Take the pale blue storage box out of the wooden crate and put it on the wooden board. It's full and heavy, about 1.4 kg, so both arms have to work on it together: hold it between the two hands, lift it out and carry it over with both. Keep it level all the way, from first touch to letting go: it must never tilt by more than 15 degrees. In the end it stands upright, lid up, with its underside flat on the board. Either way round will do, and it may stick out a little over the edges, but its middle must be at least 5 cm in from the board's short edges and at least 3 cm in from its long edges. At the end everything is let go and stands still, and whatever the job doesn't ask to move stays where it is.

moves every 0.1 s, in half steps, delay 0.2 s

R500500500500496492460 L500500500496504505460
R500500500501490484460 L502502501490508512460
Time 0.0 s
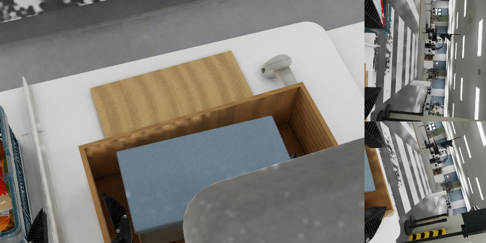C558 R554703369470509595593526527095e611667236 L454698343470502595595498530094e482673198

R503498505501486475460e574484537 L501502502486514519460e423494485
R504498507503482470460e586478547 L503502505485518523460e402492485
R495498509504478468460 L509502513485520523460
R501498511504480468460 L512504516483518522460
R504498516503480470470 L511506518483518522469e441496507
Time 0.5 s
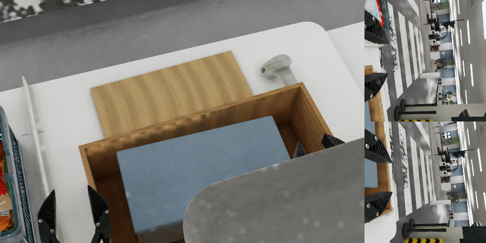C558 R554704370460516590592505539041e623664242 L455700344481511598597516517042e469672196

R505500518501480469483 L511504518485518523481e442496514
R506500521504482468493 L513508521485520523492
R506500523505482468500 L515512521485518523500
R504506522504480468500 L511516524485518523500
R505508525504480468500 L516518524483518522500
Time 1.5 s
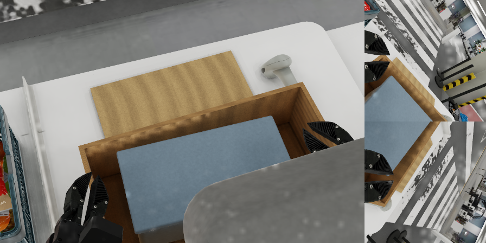C558 R556710379447541574561457567011e642655266 L460711354502539592581553476011e447672208

R504526520503482470500 L510524522485518521500
R501518511501490482500 L509514513492512512500
R502514509501490484500 L503512511492510512500
R502518509499488481500 L505516510489512515500
R503516511501488482500 L505512512491510516500
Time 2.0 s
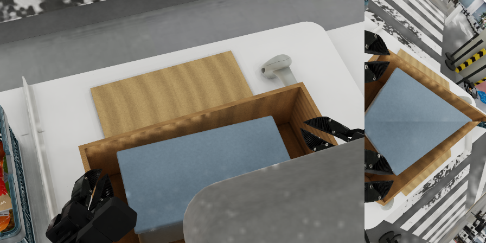C558 R557716383448552568540445573011e645651278 L463717357507551586568560459011e439672218

R500510506502494488500 L504508507493506508500
R503512505500492485500 L505508506491508508500
R501512504501488482500 L502510507490510514500
R502510509502488480500 L503508509491512516500
R501512504502484473500 L505508506486516519500
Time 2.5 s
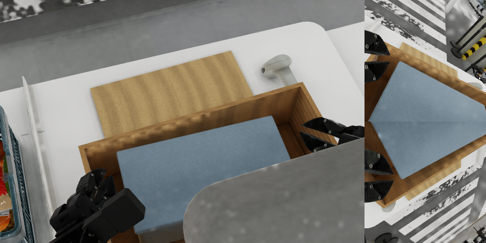C558 R557719385451559564524439575011e646649285 L463719359507559581558563449011e435671225

R500508506503482470500 L501508504483518522500
R497500503501488484500 L500500506492510514500
R496496501 L501498504
hold
hold
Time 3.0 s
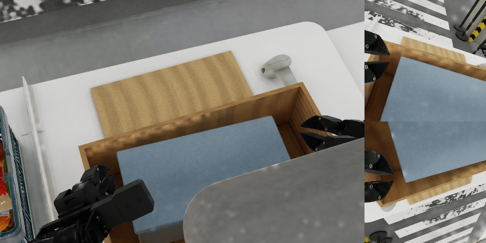C558 R558721385455567559506436576011e646646292 L464721360507567574544564438011e431669232

hold
R498518493499500504500 L506518493500500506500
R496538486498500506500 L512536487498500512500
R498556479496502507500 L525550480497500511500
R498556479495500509500 L524550482498500514500
R502564486 L516560488498500508500
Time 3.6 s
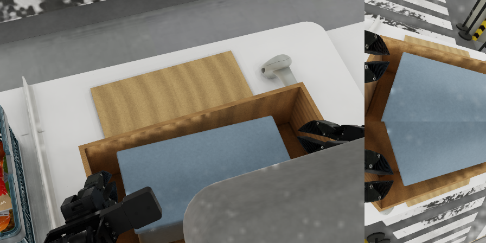C558 R556726384452565559508436577011e645648291 L465726358502567574540567438011e433670233

R506568495 L510564495
R501554498 L499554496
R493536508 L502540507499498496500
R487526517 L505528518502498494500
R484520518 L502520521502500494500
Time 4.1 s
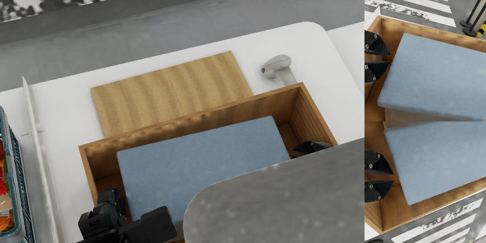C558 R556739382450565558509438578011e641654289 L468739357500568573538568437011e437673233

R491510510 L500510515
R493504502 L503502511504500493500
R492502498502500501500 L514500508506500487500
R490502497 L515502505504500487500
R491502495 L520502504504500487500
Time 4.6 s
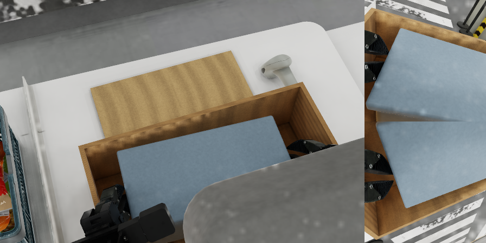C558 R553741385450564558510437577011e638657290 L469742360504566575542567439011e439674234

R493502496501498502500 L522500504504502487500
R487500496 L524502503505502485500
R487500494 L524500503503502489500
R486500492 L521498500502502494500
R486500492 L521498498
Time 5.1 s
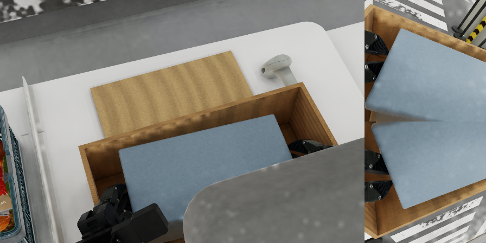C558 R553742385450563559510436576010e638658290 L470742362509563577548565441011e439674233

R486500492 L521498498
R486500492 L521498498
R486500492 L521498498
R486500492 L521498500
R486500492 L521498500
R486500492 L521498500
R486500492 L521498500
R486500492 L521498500
R486500492 L520498498
R486500490 L520498498
R486500490 L519498499
R485488493 L520484502501504496500
R484474497499498504500 L519472506502504494500
R482448497501496504500 L520444504504504495500
R479422502503494505500 L517420505505502497500
R477416506505494506500 L516414509507500498500
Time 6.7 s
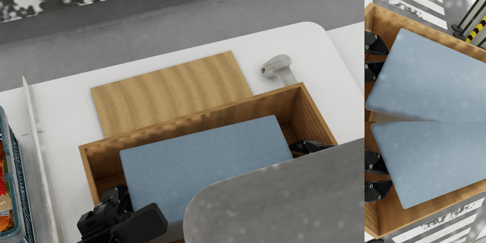C558 R554740384451565558509438578010e639656290 L471740360511564576549563440010e439674232

R478424504505496506500 L516422509507502498500
R480454498503496505500 L517450507507502498500
R480472498503496505500 L516470509507502498500
R482482499503496505500 L517480507
R479482500503496505500 L516480509
